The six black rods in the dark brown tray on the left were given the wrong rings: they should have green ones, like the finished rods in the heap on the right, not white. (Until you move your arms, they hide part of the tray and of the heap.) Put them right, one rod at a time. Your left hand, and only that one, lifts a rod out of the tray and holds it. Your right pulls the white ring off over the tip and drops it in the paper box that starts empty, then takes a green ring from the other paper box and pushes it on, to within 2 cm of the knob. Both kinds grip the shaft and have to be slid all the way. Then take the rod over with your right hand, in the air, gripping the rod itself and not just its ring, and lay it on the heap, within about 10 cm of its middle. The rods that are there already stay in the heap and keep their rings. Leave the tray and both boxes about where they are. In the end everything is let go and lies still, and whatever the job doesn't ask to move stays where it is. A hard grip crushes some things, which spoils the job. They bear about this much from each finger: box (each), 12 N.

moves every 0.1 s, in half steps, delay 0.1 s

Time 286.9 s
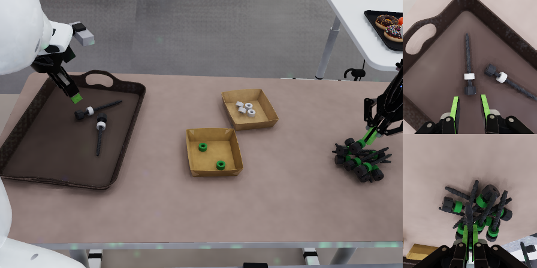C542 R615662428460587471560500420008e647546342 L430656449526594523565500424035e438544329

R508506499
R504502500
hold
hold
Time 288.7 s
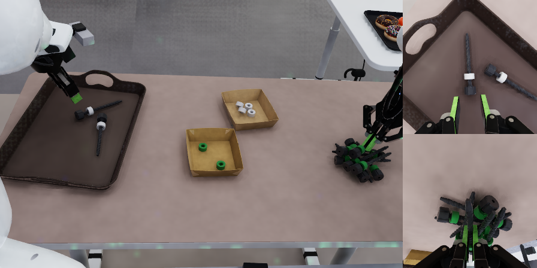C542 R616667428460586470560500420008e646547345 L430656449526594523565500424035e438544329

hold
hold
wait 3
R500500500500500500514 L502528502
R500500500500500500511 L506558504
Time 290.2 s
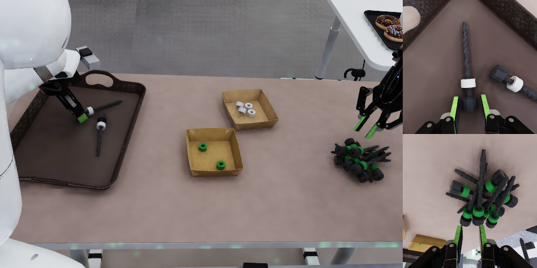C542 R608655429459586471562503422032e647545340 L431673450526594522564500423034e441547340

R433482511506496504500 L502498504500500500468
R431482511506496504500 L502494502500500500475
R429486509506496504500 L504466500500500498475
R433486509504496506500 L506440500500500498475
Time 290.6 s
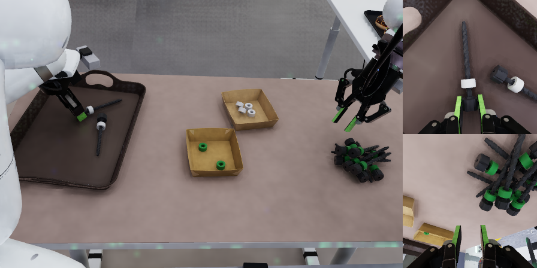C542 R594651430457586473564508424034e645545340 L431672450526594522564500423025e441547339

R431488511504496504500 L520434496498500494490
R431490511506496504500 L537450493497500490490
R429490511506496504500 L557476494497500484490
R431492511504496506500 L569482495498500480490
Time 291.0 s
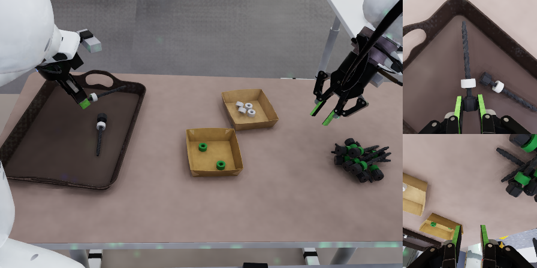C542 R581649432456586474567512426034e642546342 L435661449530593521564497423025e439545333

R431494513504494506500 L573488494498500478490
R429494513506494504500 L571486493498500478490
R427494508506496504500 L571488493498500478490
R429492509506496504500 L571490493498502480490
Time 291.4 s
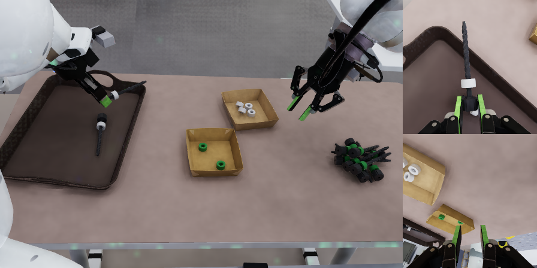C542 R567647434454585476569517430034e637547345 L449658448543588520563486424025e440544331

R431494511506496506500 L573492494498502480490
R431494513506496506500 L573494494498500480490
R429494511504494506500 L571496493498500478490
R429494511504494504500 L571496495498500478490
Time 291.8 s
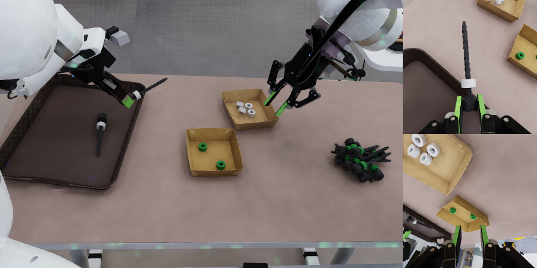C542 R552646435451584478570523433034e633548348 L464656446556581517560475424025e441544331

R429492511506494504500 L573496496498500478490
R429492511506496504500 L573494496498500480490
R429492509504496506500 L573496496498502480490
R429494511504496504500 L571496495496502480490
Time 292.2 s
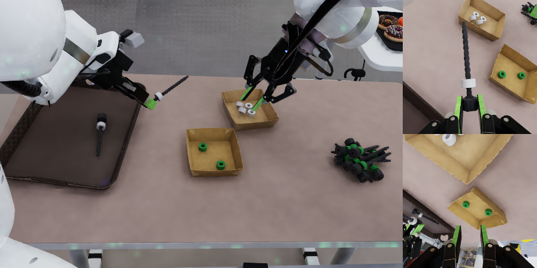C542 R536644437449584479573528437034e626551352 L481655444569571515554463425025e443545333

R429494513506494504500 L570496497496500478490
R429492511506496504500 L572494498498500480490
R429494511506496506500 L544498499499500488490
R429494511506496506500 L516500501
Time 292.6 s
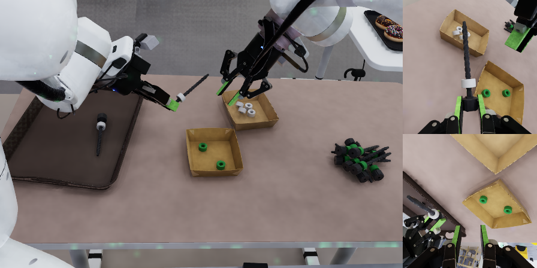C542 R523643439448583480574533441034e621554355 L493654442577562513549455425025e445545335

R433494509504494504500 L498498504
R445494508504496502500 L502498502
R457496507502498502500 L504498502
R478498504 L504498502
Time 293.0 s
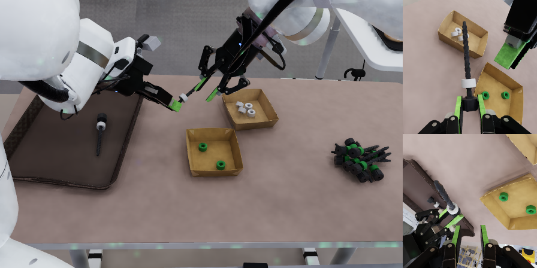C542 R509642440445582482574537445034e614559359 L495654442578561513548454426025e445546336

R480498504502498502500
R480498502
R474496502
R478500502502498502500
